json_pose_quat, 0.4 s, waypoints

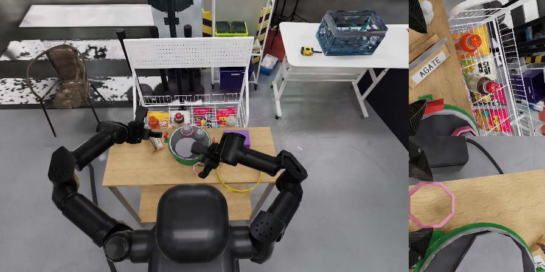R 417 -27 179, 7 41 -91, 99 -17 0, 67. L 611 229 248, 59 -16 -79, -28 -96 -1, 93. Camera -147 -31 1361, 54 -1 -84, -2 -100 1
{"right": {"position": [0.417, -0.027, 0.179], "rotation": [0.137, -0.747, -0.630, -0.164], "gripper": 0.067}, "left": {"position": [0.611, 0.229, 0.248], "rotation": [0.042, 0.937, -0.133, 0.320], "gripper": 0.093}}

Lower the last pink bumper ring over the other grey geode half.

{"right": {"position": [0.437, -0.028, 0.229], "rotation": [0.141, -0.743, -0.634, -0.163], "gripper": 0.061}, "left": {"position": [0.612, 0.279, 0.248], "rotation": [0.042, 0.936, -0.134, 0.322], "gripper": 0.092}}
